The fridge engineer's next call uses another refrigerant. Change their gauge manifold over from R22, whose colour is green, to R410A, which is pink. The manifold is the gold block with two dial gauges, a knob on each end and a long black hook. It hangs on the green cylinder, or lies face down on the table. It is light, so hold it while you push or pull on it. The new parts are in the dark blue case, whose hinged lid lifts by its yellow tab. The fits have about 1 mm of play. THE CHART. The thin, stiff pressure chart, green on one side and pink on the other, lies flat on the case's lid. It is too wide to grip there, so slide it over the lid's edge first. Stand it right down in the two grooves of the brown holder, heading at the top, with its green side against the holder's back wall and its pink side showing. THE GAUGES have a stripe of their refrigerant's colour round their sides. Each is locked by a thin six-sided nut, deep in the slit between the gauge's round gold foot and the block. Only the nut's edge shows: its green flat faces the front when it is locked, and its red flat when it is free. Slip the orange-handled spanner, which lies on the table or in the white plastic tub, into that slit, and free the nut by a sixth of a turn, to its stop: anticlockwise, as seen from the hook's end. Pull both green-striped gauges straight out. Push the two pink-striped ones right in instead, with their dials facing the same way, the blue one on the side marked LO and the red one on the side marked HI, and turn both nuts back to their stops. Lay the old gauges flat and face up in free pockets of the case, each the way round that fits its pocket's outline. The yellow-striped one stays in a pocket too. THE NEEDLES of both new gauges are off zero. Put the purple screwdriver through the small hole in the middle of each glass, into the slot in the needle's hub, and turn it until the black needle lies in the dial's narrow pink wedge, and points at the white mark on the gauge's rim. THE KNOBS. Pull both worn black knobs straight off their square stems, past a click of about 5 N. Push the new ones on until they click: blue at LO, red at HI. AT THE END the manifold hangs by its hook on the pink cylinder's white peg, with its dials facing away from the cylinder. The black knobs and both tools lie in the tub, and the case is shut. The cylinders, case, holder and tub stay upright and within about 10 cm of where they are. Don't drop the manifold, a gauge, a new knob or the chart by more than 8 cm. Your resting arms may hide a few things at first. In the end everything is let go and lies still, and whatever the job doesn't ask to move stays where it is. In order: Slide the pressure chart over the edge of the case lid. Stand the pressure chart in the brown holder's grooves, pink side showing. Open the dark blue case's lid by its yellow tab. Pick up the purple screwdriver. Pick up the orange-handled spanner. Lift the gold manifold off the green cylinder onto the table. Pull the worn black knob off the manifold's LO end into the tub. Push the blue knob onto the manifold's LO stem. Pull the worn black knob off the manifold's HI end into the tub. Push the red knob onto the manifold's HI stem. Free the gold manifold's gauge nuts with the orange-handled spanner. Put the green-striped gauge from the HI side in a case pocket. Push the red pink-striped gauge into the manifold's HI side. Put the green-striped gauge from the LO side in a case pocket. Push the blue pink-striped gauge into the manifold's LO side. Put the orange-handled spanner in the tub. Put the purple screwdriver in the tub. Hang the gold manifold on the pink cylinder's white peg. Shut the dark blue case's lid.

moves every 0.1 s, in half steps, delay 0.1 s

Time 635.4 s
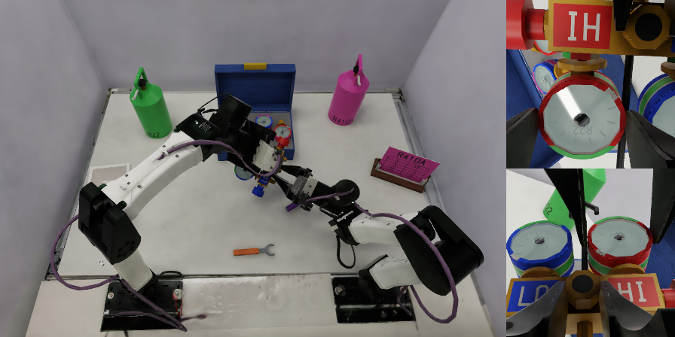C559 R510682363411484542543442569022 L504678376561574528461559429058

R502510502 L479508519505500518490
R502506504 L481506517505498514490
R504504504 L479504517506496508490
R502504504 L475504517504498506490
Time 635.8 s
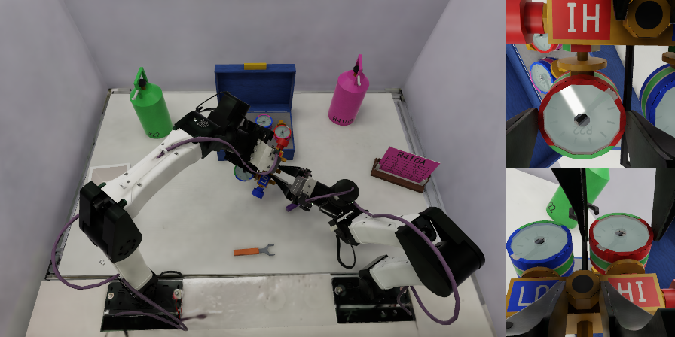C559 R510682363410485542542442569022 L502678377560575526459557429058

R502504504 L469506518504500506490
R502502504 L471502516504502506490
L473500515504504506490
L477498511506504506490
